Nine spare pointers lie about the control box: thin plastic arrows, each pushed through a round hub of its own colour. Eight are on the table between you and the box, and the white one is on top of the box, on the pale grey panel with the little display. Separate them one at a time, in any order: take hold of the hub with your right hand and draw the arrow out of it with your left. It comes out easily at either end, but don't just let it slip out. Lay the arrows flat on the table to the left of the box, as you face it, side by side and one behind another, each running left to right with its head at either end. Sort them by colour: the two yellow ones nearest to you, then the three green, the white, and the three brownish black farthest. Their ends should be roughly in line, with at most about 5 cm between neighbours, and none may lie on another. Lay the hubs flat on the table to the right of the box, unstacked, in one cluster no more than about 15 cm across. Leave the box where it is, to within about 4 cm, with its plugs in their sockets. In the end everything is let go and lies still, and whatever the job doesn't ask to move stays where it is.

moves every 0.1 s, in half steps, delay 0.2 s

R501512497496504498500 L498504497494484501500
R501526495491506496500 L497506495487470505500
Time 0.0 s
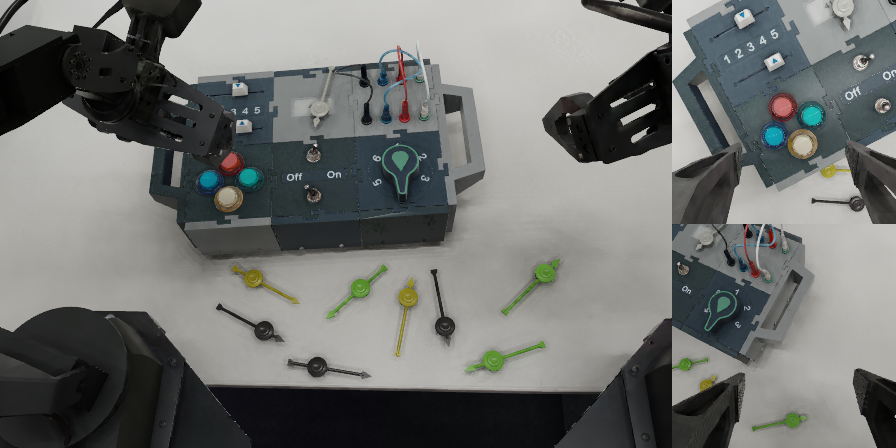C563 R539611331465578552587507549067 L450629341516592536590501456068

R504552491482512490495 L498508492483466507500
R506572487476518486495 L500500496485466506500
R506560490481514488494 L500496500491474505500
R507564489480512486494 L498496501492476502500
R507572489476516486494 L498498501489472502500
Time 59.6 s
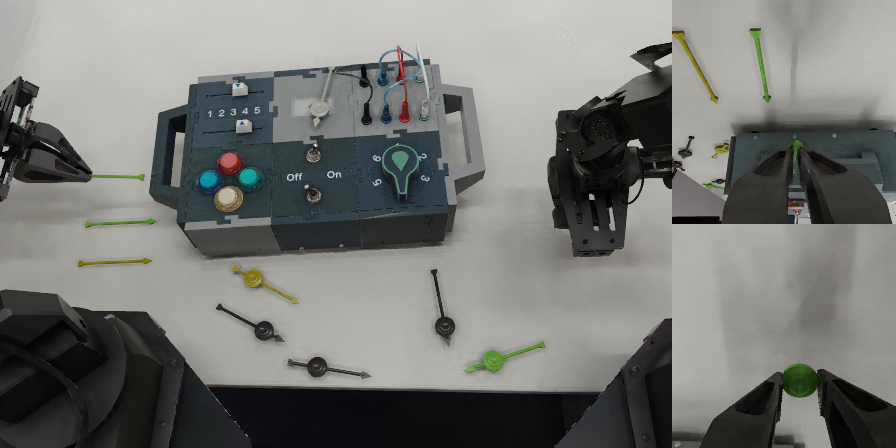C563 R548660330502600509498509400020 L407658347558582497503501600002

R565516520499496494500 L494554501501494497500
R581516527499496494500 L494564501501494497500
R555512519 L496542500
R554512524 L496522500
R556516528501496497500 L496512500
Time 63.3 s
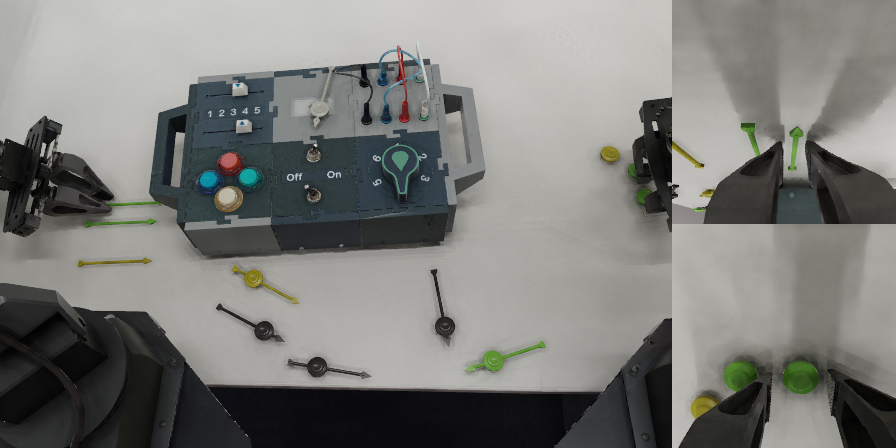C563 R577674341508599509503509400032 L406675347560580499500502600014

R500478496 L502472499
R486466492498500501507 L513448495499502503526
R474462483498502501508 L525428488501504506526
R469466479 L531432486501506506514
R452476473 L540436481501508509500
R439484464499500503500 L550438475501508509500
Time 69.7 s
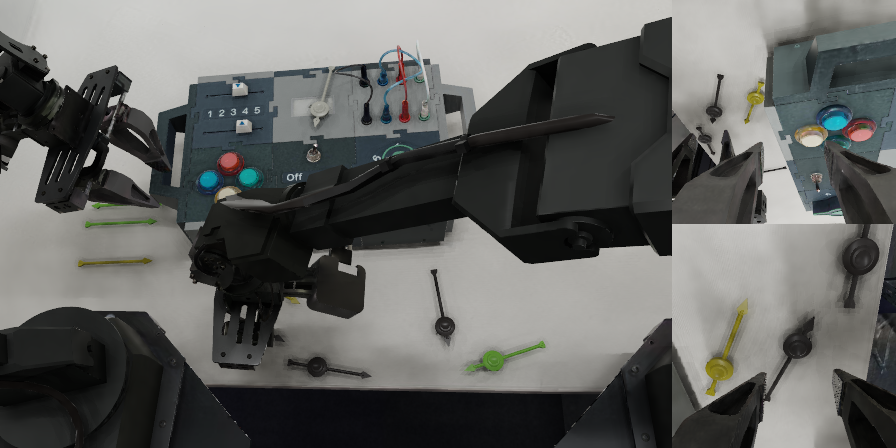C563 R460665302491600500492499400040 L436641333541591493518500598039

R498496501
R498496501
R498496501
hold
R498494501
R500498500
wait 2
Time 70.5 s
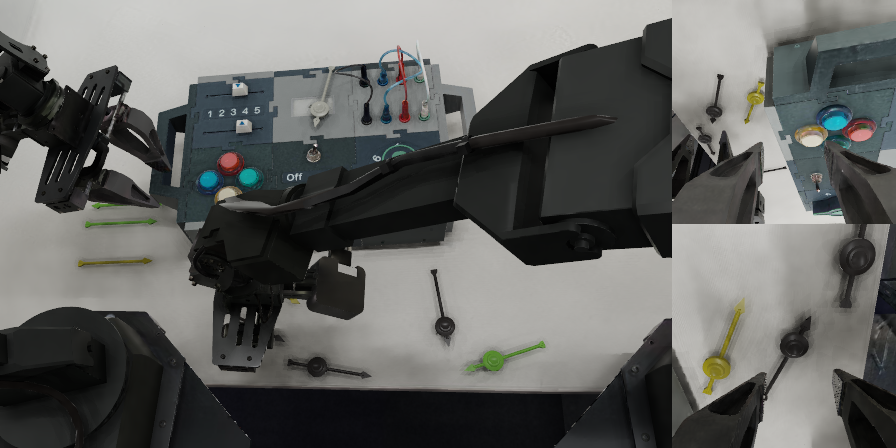C563 R460664302491600500492499400040 L436641333541591493518500598039

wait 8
R498510501501508506500
R497518502501514513500
R495536503502514515500
R495548503503512512500
R501552502500508504500
R506552499
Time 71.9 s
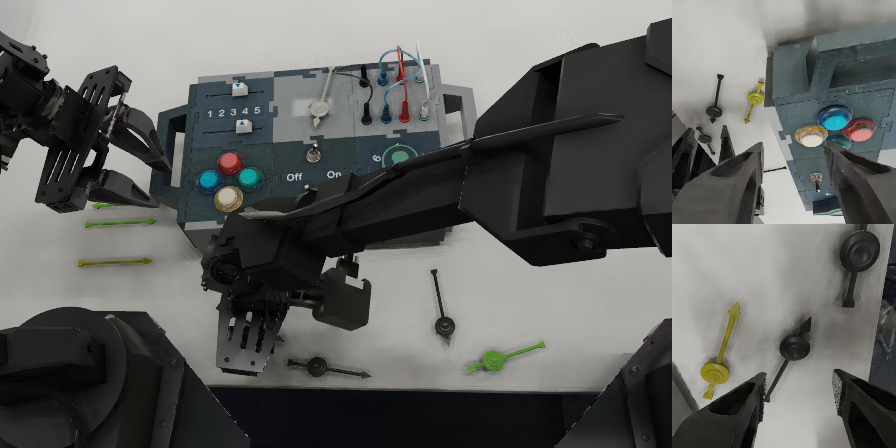C563 R459667302484599501487499401040 L436641333541591493518500598039

R508540498
R506532499
R507526500
R507524500
R507520500499502498495
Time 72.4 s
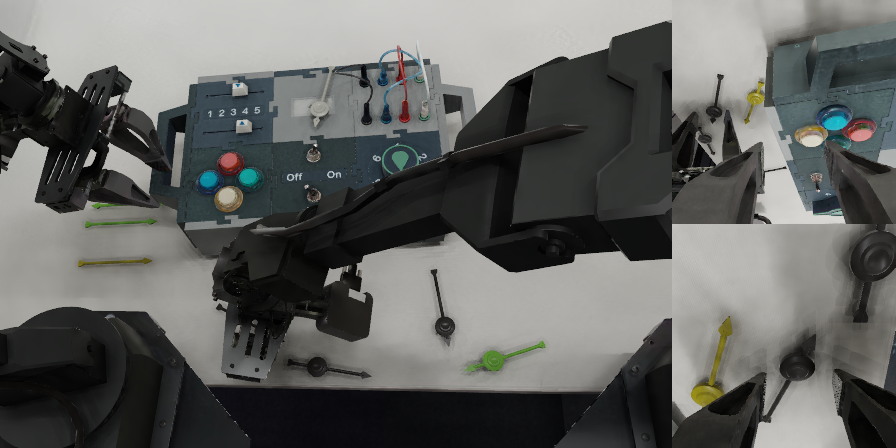C563 R459673302482598502485499401040 L436641333541591493518500598039

R506518499499502498495
R507516500499502498494
R507516500500502496494
R507516500500502496494
R503510501499500498494
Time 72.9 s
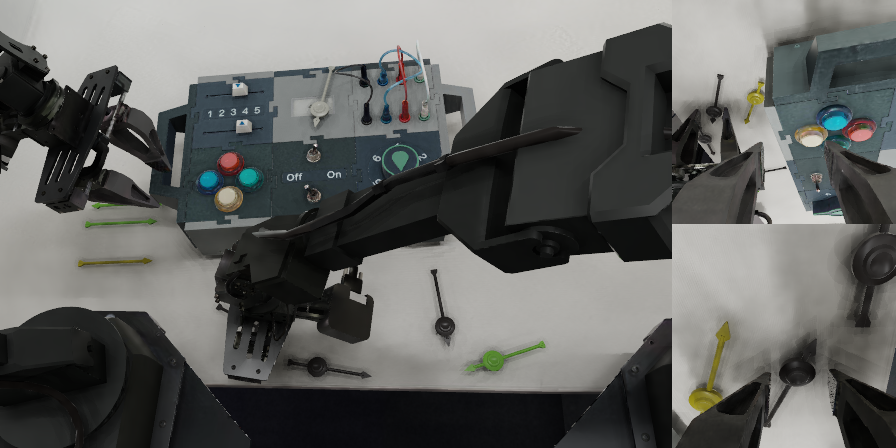C563 R459674302482598502485499401033 L436641333541591493518500598039

R501506502500500500494
R499504503500500500494
R501504502500500500494
R501504502500500500494
R502504503502500499495
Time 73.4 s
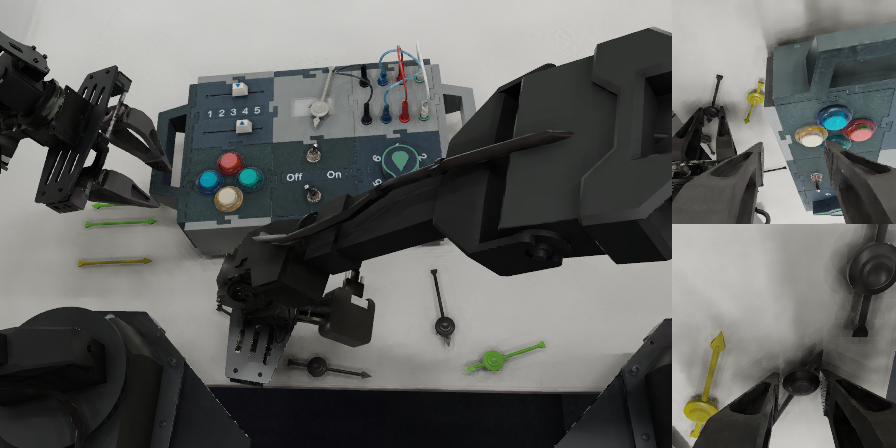C563 R459675302483599501484499401023 L436641333541591493518500598039

R502504503500500500495
R500490504500500500507 L510502497
R499478505 L519504489
R514454508500498500500 L542506473499502498500
R528432512501494502500 L559506463500504496500
